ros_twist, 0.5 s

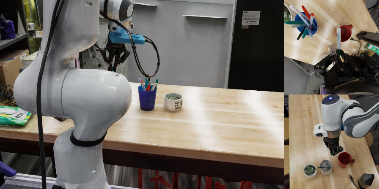R 590 72 169, 0 19 -98, -55 82 16, 18. Camera -527 -234 529, 91 14 -38, 16 -99 0

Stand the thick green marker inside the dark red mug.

twist: {linear: {x: -0.045, y: 0.058, z: 0.048}, angular: {x: 0.27, y: -0.45, z: 0.43}}
gripper: {position: 0.000}
